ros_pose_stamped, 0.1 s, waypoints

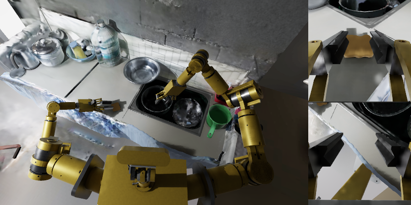R 432 -53 412, 5 37 -93, 25 -91 -35, 52. L 514 318 211, 35 -82 -45, -92 -40 0, 36. Camera -154 -31 1330, 54 2 -84, 6 -100 1
right_pose: {position: {x: 0.4322, y: -0.0530, z: 0.4117}, orientation: {x: -0.975, y: -0.117, z: -0.048, w: 0.183}}
right_gripper: {position: 0.0521}
left_pose: {position: {x: 0.5137, y: 0.3178, z: 0.2111}, orientation: {x: 0.713, y: -0.466, z: 0.437, w: 0.288}}
left_gripper: {position: 0.0358}

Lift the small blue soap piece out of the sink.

right_pose: {position: {x: 0.4800, y: -0.1624, z: 0.2298}, orientation: {x: -0.992, y: -0.105, z: 0.017, w: 0.074}}
right_gripper: {position: 0.0541}
left_pose: {position: {x: 0.5139, y: 0.3183, z: 0.2108}, orientation: {x: 0.714, y: -0.468, z: 0.434, w: 0.288}}
left_gripper: {position: 0.0372}
